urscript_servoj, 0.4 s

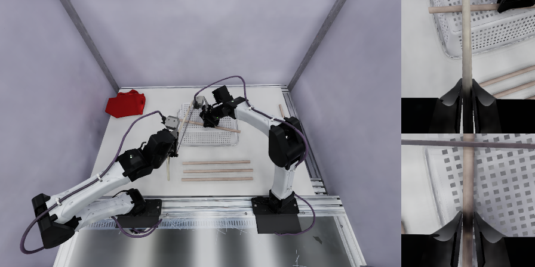R joints 31 113 89 -32 -29 -36, 381 -2 124, 18 68 -71, 97 -25 1, 14. L joints -51 55 47 -30 -28 -19, 229 128 211, 80 -26 -53, -30 -95 1, 10. Camera -114 14 860, 51 1 -86, -1 -100 -2
servoj([0.5345, 1.9660, 1.5533, -0.5604, -0.5065, -0.6301]) # right
rq_move(213) # right
servoj([-0.8922, 0.9532, 0.8245, -0.5180, -0.4871, -0.3340]) # left
rq_move(224) # left

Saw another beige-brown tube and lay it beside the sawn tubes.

rq_move(255) # right
servoj([-0.9586, 0.7838, 0.7379, -0.6643, -0.5071, -0.3553]) # left
rq_move(255) # left
